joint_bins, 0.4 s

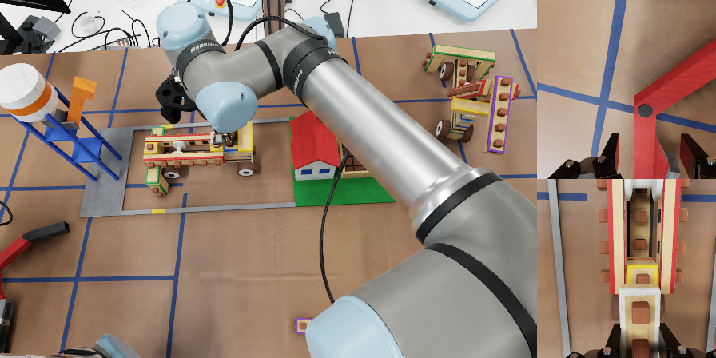R joints 120 -49 60 -100 -92 298, 603 105 155, 0 -7 -100, 100 4 0, 31. L joints -38 -99 -121 -57 102 38, 328 668 80, -23 3 -97, 21 -97 -8, 54. Camera 192 -19 828, 41 5 -91, 0 -100 -5

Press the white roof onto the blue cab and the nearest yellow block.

129 130 125 129 128 129 0 128 128 128 128 128 128 156
